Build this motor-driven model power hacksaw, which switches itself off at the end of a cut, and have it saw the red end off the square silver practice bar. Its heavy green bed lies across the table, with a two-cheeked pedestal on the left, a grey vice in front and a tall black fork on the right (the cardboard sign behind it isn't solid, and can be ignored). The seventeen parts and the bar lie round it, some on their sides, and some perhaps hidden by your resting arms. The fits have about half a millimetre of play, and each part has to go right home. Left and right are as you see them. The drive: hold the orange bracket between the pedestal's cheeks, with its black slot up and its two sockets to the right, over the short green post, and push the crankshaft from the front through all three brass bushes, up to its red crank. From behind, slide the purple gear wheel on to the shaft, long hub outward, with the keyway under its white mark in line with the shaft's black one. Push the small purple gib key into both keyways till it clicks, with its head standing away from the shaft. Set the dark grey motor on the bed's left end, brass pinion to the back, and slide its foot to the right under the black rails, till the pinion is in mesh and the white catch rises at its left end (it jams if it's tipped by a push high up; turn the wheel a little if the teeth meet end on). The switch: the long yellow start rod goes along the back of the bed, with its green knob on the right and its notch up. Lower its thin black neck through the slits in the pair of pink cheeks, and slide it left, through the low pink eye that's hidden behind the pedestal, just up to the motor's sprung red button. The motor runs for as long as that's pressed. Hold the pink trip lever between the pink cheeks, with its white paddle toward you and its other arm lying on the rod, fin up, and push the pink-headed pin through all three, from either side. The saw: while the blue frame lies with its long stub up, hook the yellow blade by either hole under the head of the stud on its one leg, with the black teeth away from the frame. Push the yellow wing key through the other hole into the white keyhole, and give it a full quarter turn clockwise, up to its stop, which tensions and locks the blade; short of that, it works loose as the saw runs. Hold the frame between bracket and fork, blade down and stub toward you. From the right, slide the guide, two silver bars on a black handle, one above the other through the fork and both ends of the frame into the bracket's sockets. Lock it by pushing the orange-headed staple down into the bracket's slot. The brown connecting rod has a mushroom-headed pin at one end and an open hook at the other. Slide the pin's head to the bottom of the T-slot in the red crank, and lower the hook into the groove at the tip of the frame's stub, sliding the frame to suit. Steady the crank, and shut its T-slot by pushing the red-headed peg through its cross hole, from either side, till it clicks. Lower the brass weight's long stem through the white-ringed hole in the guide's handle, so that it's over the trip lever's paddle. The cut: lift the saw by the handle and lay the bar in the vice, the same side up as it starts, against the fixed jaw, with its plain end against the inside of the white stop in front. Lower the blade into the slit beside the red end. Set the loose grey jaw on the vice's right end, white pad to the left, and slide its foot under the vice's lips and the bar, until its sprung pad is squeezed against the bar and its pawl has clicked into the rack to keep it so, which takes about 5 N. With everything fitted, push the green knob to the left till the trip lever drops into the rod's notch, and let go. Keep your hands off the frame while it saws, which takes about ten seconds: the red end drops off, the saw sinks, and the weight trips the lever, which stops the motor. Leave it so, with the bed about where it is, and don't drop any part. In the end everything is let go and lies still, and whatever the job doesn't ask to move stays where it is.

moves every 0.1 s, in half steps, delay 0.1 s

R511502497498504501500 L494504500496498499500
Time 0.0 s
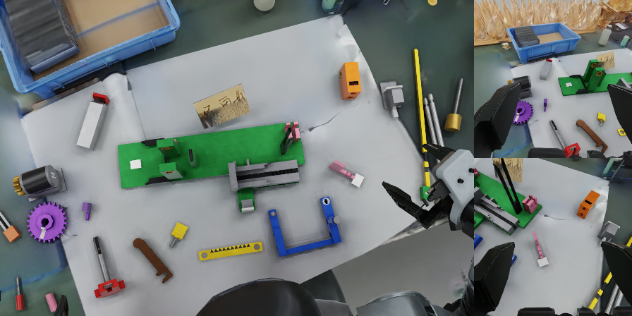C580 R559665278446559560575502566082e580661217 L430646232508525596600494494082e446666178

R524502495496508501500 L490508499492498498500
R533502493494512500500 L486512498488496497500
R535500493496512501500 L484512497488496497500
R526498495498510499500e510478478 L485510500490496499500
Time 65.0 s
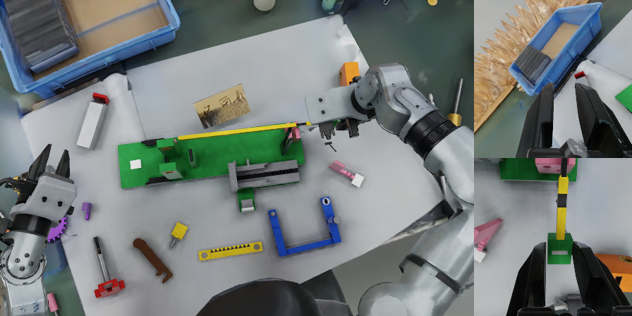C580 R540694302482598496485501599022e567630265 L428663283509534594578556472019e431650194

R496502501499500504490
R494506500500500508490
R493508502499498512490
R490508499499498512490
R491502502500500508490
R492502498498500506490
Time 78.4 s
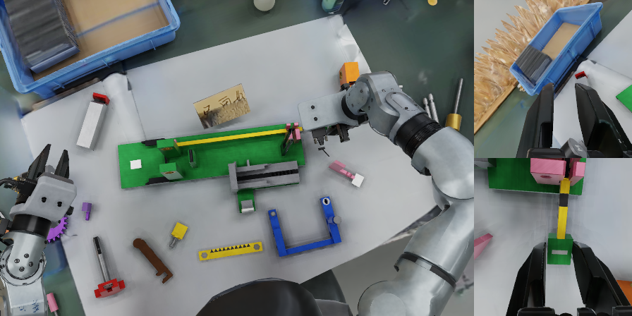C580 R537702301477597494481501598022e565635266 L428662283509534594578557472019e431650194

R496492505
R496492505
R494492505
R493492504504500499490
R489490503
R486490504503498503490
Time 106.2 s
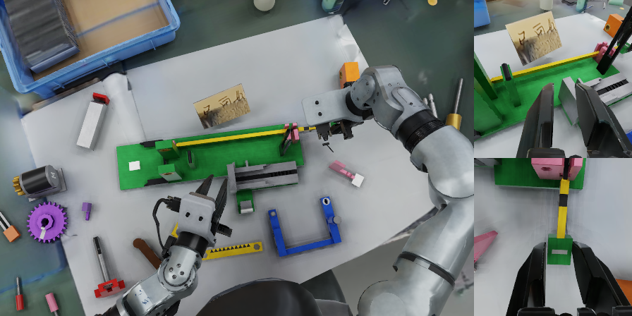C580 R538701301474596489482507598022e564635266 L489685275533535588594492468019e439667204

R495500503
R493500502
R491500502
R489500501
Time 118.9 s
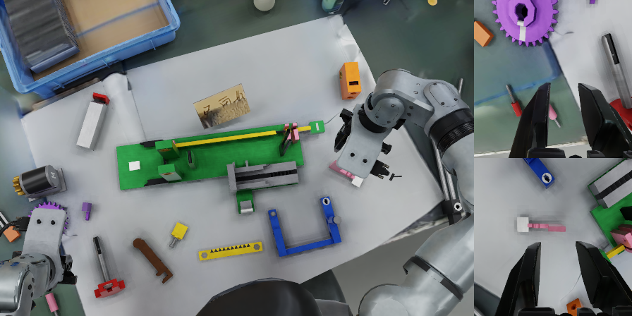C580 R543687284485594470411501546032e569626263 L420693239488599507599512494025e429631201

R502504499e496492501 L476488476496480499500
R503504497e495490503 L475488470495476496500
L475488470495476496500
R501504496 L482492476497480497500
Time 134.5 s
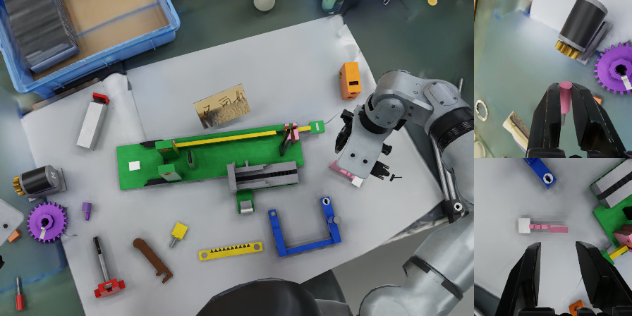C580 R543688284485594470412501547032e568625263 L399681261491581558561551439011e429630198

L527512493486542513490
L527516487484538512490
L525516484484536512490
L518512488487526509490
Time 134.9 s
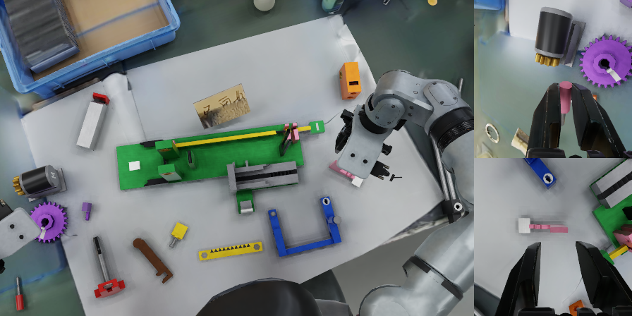C580 R543688284485594470412501547032e568625263 L403683259498585553543549424011e429630198

L515514485488526507490
L513516483485526508490
L513514485488524507490
L511514482486524506490
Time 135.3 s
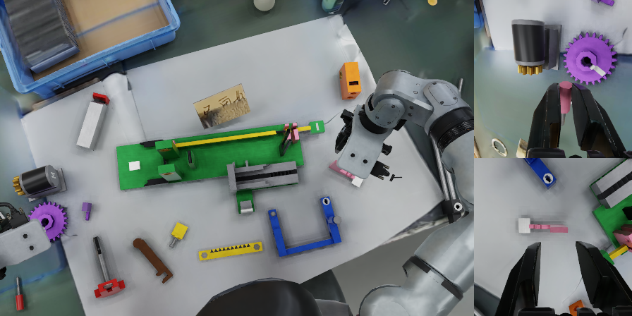C580 R543688284485594470412501547032e568625263 L405686256502589545528543414011e429631198

L512516481486524506490
L512516481485524508490
L510516478485524508490
L510518474484524506490
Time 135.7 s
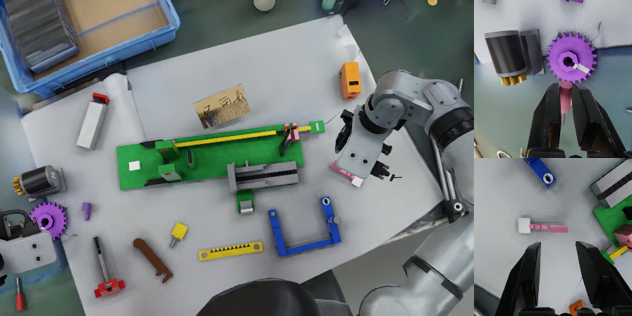C580 R543688284485594470412501547032e568625263 L407688252503593537513536408011e429631199

L510518474484524506490
L505512483488514505490
L503512482488514505490
L504514478486516504490
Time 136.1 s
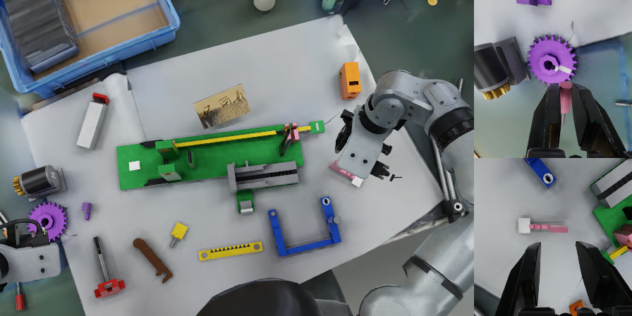C580 R543688284485594470412501547032e568625263 L408691247504596528501528404011e429632199

L505516474484520506490
L504512480488516505490
L502514480488514505490
L502514478486516504490
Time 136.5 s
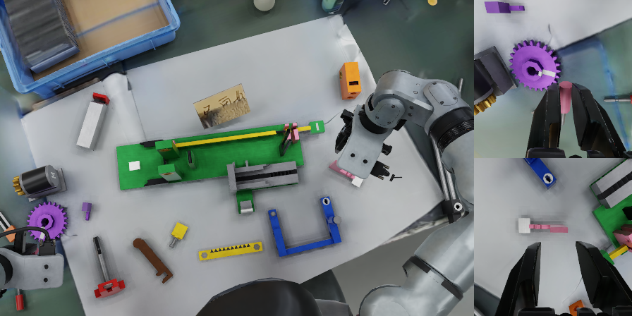C580 R543688284485594470412501547032e568625263 L409693243503598519490519402011e429632199

L501516473484516504490
L499514475486514504490
L498508485491510504490
L500510485491508502490
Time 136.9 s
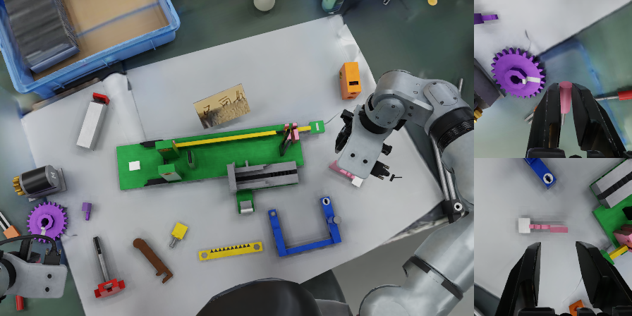C580 R543688284485594470412501547032e568625263 L409695239502599512482512402011e429632199

L498510485491508502490
L498510485491508502490
L498510485491508504490
L499510487493508504490
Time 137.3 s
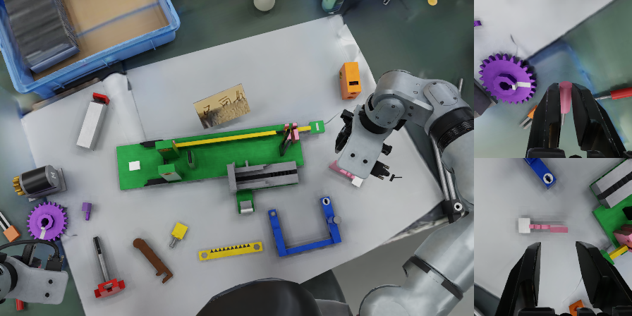C580 R543688284485594470412501547032e568625263 L409697236501600506477506403011e429633199

L499510489493508502490
L499510487493508502490
L499508489493506502490
L500504494
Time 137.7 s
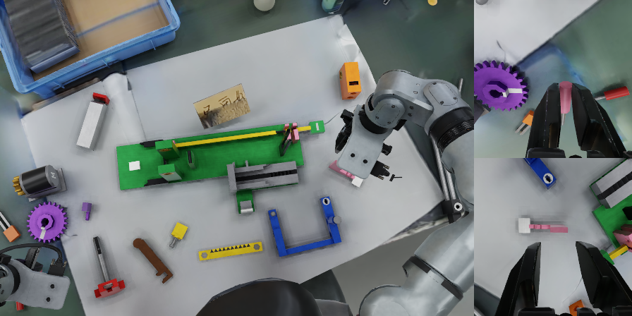C580 R543688284485594470412501547032e568625263 L409698234500600502473502404011e429634200

L501506496
L501508498
L499510498
L501512498
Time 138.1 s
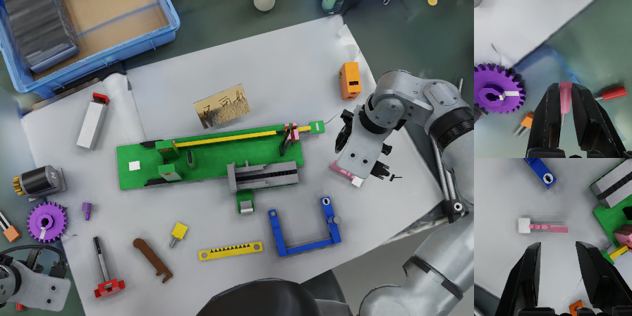C580 R543688284485594470412501547032e568625263 L409699233500600501471501404011e429634200

L499512498
L499512498
L499512498498502499490
L499512498
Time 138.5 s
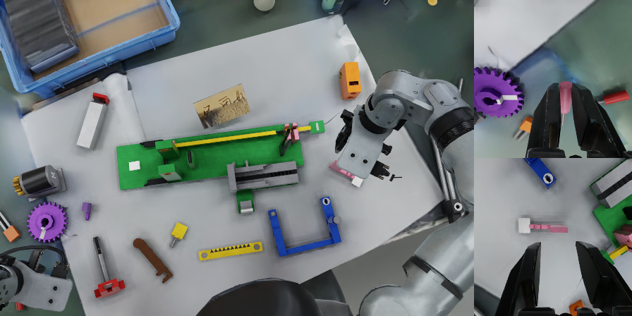C580 R543688284485594470412501547032e568625263 L409701233500600501471501404011e429634200

L499512498
L500510500
L500510500
L501506498
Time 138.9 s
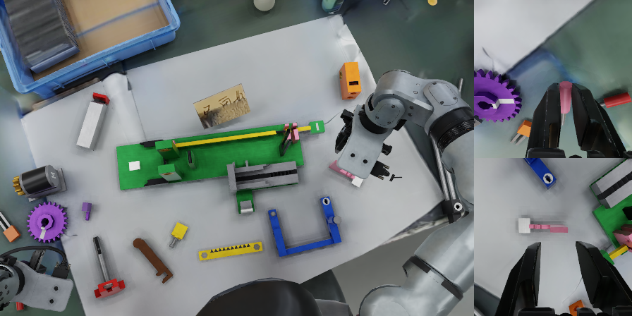C580 R543688284485594470412501547032e568625263 L409702233500600501470501404011e428635200

L499504498
hold
hold
hold
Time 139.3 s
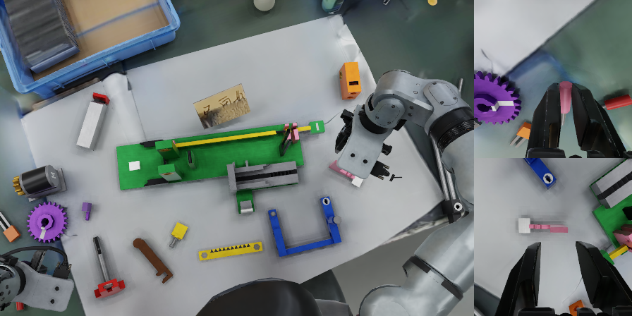C580 R543688284485594470412501547032e568625263 L409703233500600501470501404011e428636200

L498506499
L498508499
L500510500
L500508500
L500508500499500502490
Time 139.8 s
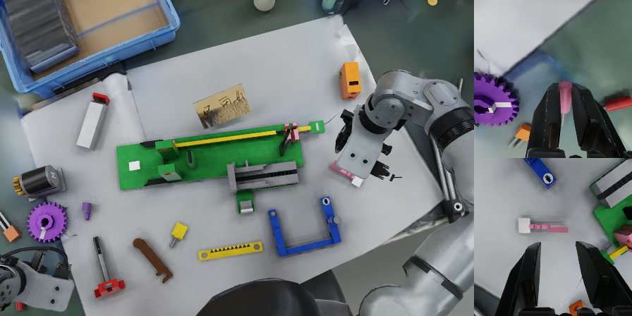C580 R543688284485594470412501547032e568625263 L409704233500600500470500405011e428636201

L500510500
L500510500
L500508500
L500506500
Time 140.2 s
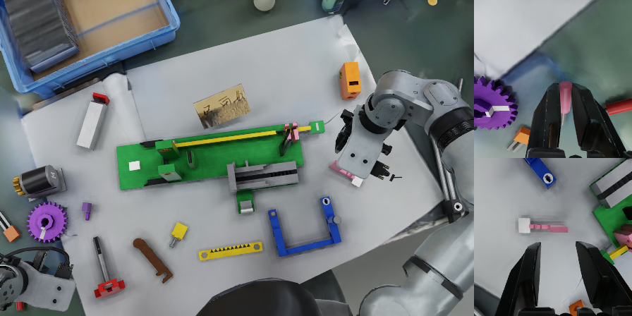C580 R543688284485594470412501547032e568625263 L408705233499600500470500405011e428637201

hold
hold
hold
L500502500500500500516
L500498500500500500516
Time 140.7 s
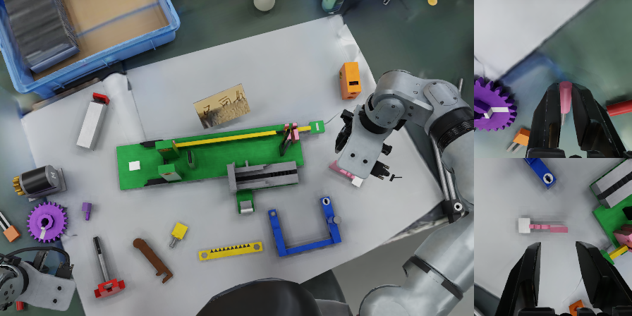C580 R543688284485594470412501547032e568625263 L408705233499600500470500405014e428637201

L500498500500500500512
hold
hold
hold
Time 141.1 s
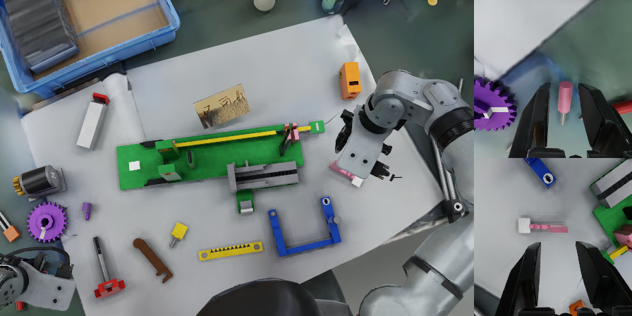C580 R543688284485594470412501547032e568625263 L408705233499600500470500405026e428637201

R500502500
R499506498
R499508498
R499510496
R502512494500502500500
R502512494
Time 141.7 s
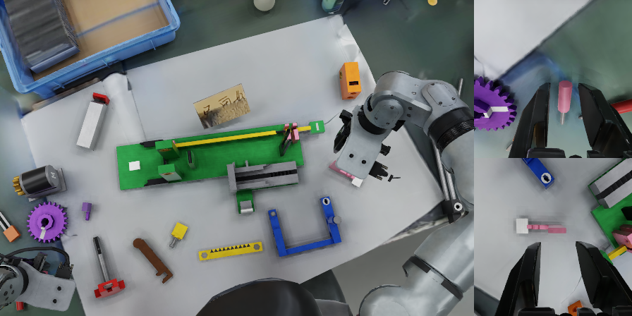C580 R543689284484594470412500547032e568625263 L408705233499600500470500405026e428637201

R502512494
R502512494499502498500
R502514494
R502514492
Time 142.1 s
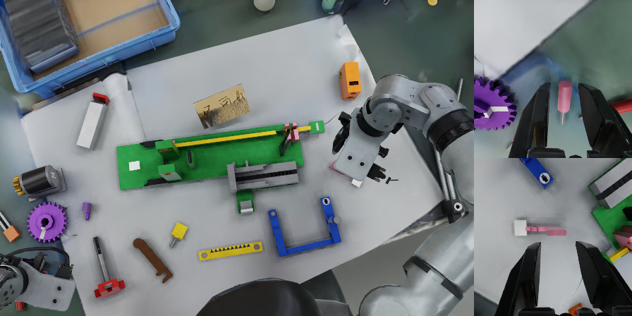C580 R542690284484594471413500549032e568626263 L408705233499600500470500405026e428637201

R502512494
R502510494
R502512494
R502512492
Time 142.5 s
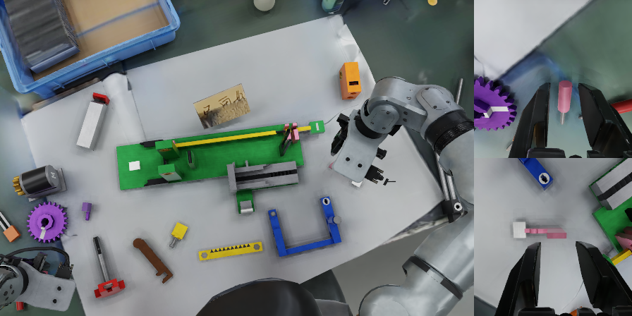C580 R542691283484594471413500549032e568626263 L408705233499600500470500405026e428637201

R502512492
R502512492
R502514494
R502514494
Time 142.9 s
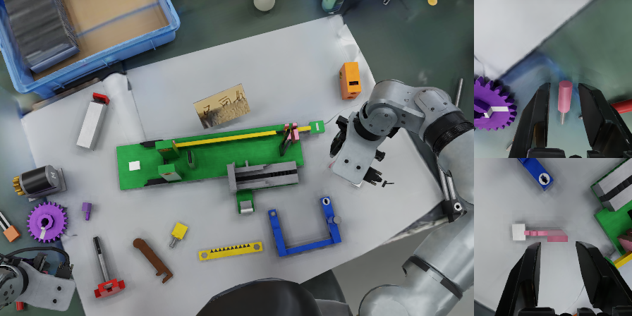C580 R542693283484594471413500549032e568626264 L408705233499600500470500405026e428637201

R502514494
R502512494
R502512494
R502512492
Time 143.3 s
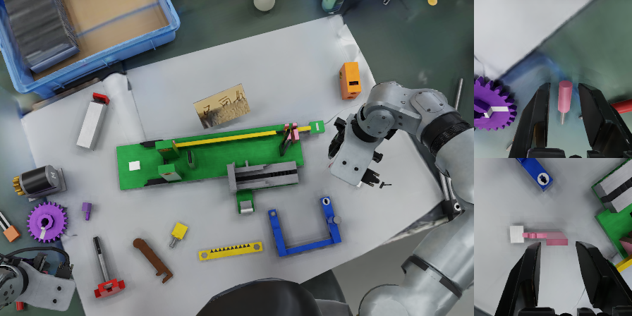C580 R542694283484594471413500549032e568627264 L408705233499600500470500405026e428637201

R502512492
R502512492
R502512494
R502512494
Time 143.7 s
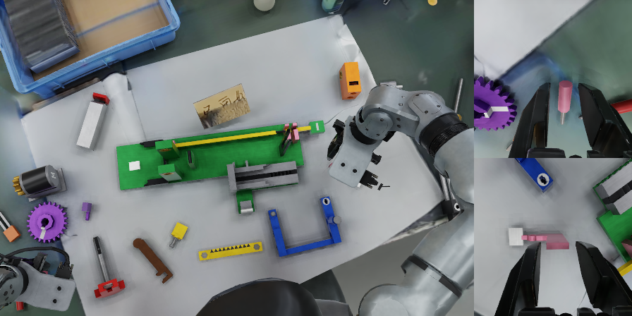C580 R541696282484594471413500549032e568628264 L408705233499600500470500405026e428637201

R502512494
R504510495
R506506495
R504504495
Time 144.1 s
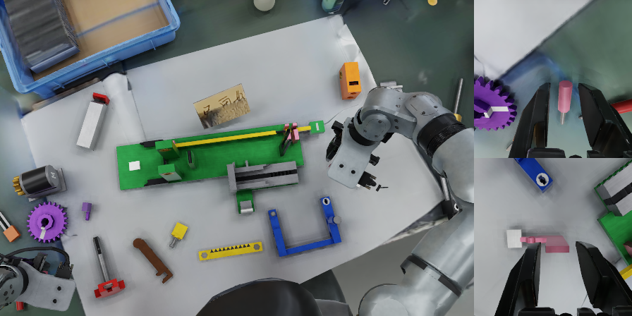C580 R541697282484594471413500549032e568628264 L408705233499600500470500405026e428637201

R504504495
R504504495
R504504495
R506504495
R506504495
R506504495
R505504497
R505504497
R505504497
R504504495
R504504495
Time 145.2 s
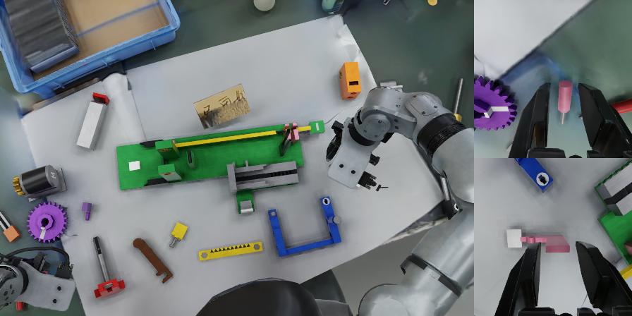C580 R541697281484594471413500549032e568628264 L408705233499600500470500405026e428637201

R504504495
R503502497
R501502496
R501502496
R501502496
R503502497
R502502499
R502502499
hold
R502502499
R503502497
R504502495498502499500
R502502494
R504502495
hold
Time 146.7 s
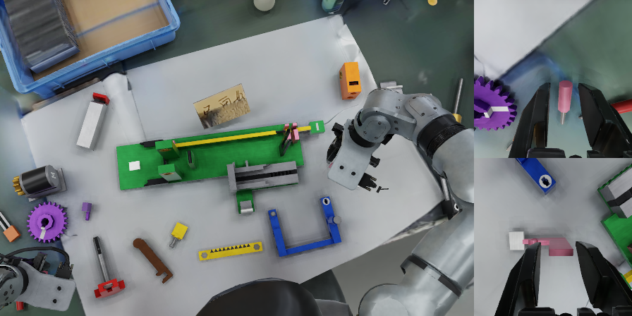C580 R542697281484594470413501549032e568628264 L408705233499600500470500405026e428637201

R502500501
R499500502
hold
hold
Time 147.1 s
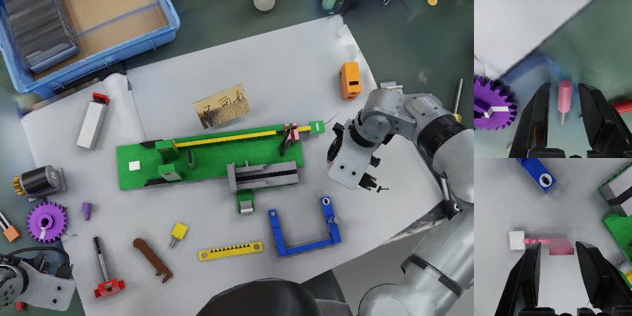C580 R542698281484594470413501549032e568628264 L408705233499600500470500405026e428637201

hold
hold
R498500499500500500468
R500500500500500500468
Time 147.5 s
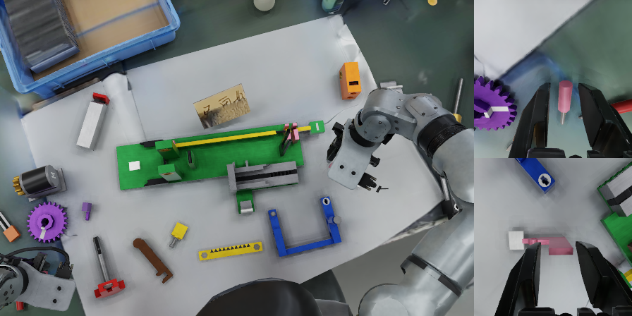C580 R542697281484594470413501549026e568628264 L408705233499600500470500405026e428637201

R500500500500500500481
R500500500500500500481
R500500500500500500481
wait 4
R500482500 L500482500
R500466500 L500462500
R491436508503506503490 L509436505506502495500
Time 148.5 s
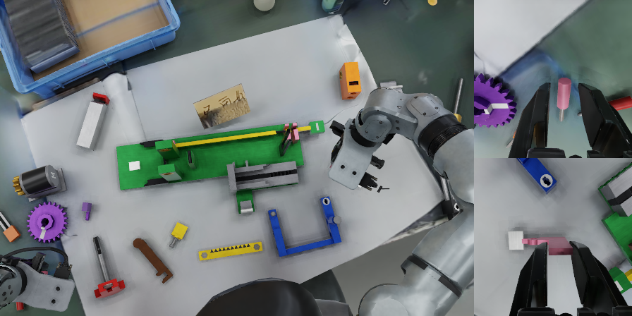C580 R542696281485594470413502549019e568627263 L408703232498600500471500404026e428636200

R483418514505514504490 L519422512510502488500
R472420525510526507490 L532428520519502476500
R464432531510532509490 L542442529528502468500
R468454530510532509490 L535462523527500472500
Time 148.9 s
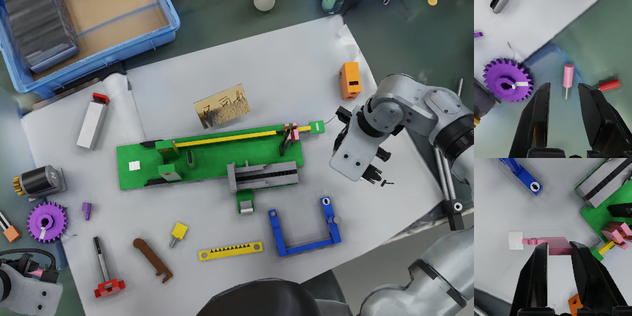C580 R539682285479595477420497560019e571621260 L411690235509599509471511405026e429630198

R471466527508526509490 L529474521521500477500
R476474526509524507490 L527482516519500478500
R476476524509520507490 L521486512516500482500
R476478524510520507490 L522488510514498479500
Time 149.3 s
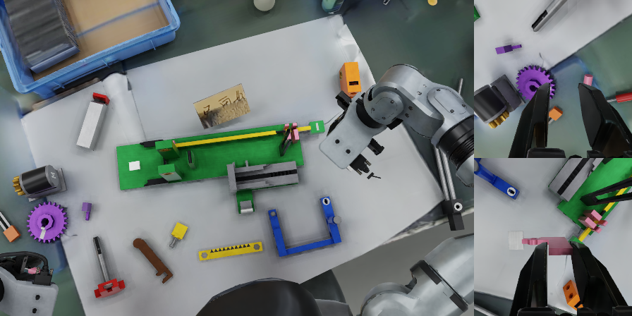C580 R535678289473595484430492571019e571619259 L416686238521596521473526407026e430629198

R476480526510522509490 L521488512516498480500
R473478528512524510490 L523486513517496478500
R479482523509518507490 L518490509513498483500
R479484523510520507490 L519490512514496481500
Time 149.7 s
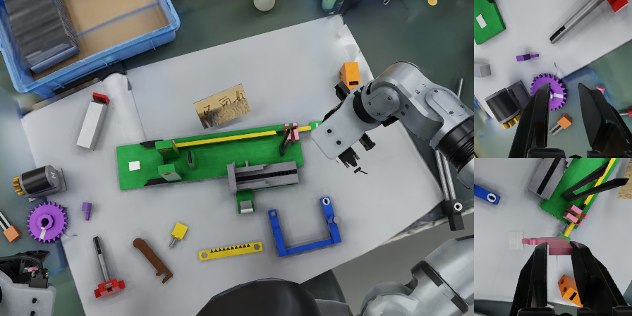C580 R532676292469595491439487578019e571618259 L418683240529591529478536409026e429630198

R476484526510522507490 L523490513517496478500
R471482527512524508490 L525486514517494476500
R471484529512528508490 L525484515520494474500
R469488529512528508490 L524482517520492473500
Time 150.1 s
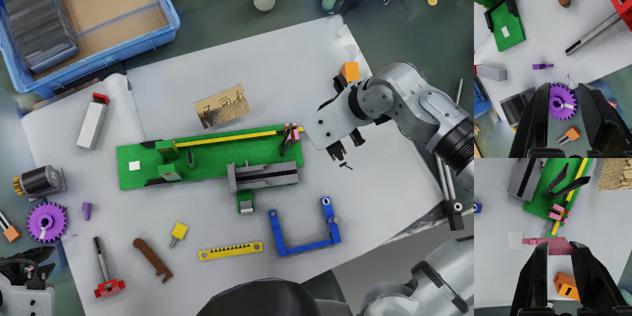C580 R528674296465594502453481586019e571618259 L423681242541582540486548413026e429631197

R471490527512526508490 L521484514517492476500
R472494525514526508490e498508506 L519484514517490476500
R471496527514530508490e496510507 L521484514518490472500
R472496523512524508490 L519484514517492476500
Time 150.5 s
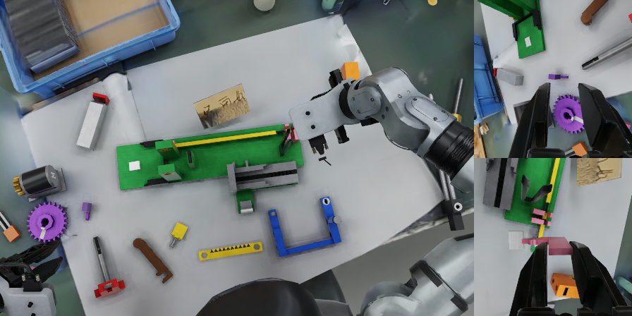C580 R525675299463592512467476591019e570618260 L426678244549572549497557418026e429632197

R477500516512520508490 L514486510514492479500
R485514508511516505490 L510488509511492482500
R485522502509516505490 L512488510512492481500
R485522502509516505490 L512490510512492481500
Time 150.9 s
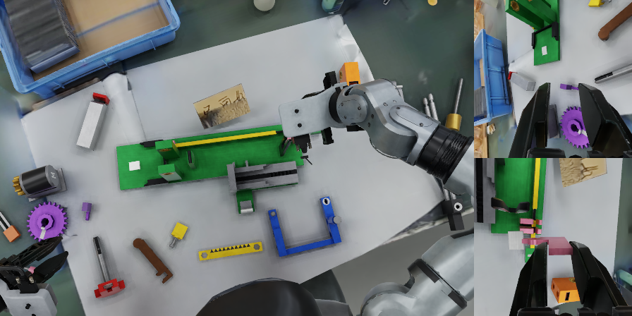C580 R521678301463590522481469593019e570620261 L428675247555560558510564424026e429634197

R488522497507510504490 L512488510515488477500
R493522494505504504490 L514484510515486475500
R496518493 L512484510515488475500
R495508496 L511482512516486473500
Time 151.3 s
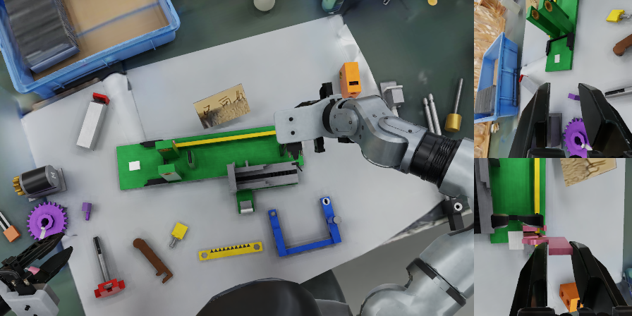C580 R521683300463589525486468594019e569621261 L430673248557549565522568430026e429635196

R494500498 L509480513518480468500
R496498501 L509480513516478465500
R498496501 L506480514519476464500
R497496503 L502482513517474463500
